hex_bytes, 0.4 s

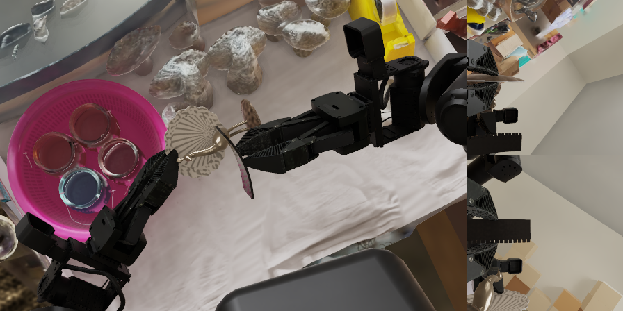R 15 785 121, -91 -18 -37, -36 78 51, 31. L -87 873 136, 58 -21 79, 37 -79 -48, 9. Camera 1230, 0 99 16, 100 0 0

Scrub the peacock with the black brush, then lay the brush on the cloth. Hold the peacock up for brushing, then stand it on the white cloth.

9DC98C88581C81A6BEFFF7BD7FC7DE7E57CF80BFFF
